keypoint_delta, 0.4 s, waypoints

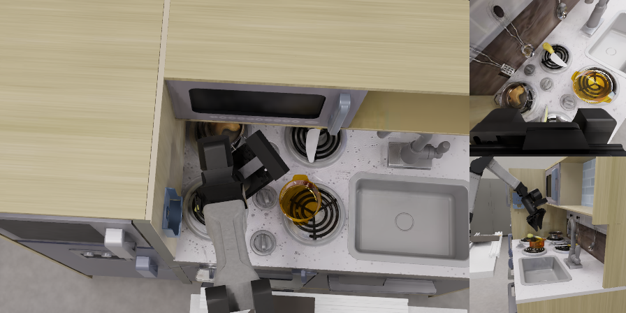R 5 1384 322, 36 81 46, 60 18 -78, 36. Camera 1475, 0 97 26, 100 0 0

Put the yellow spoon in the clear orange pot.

R473506512496512488482519470
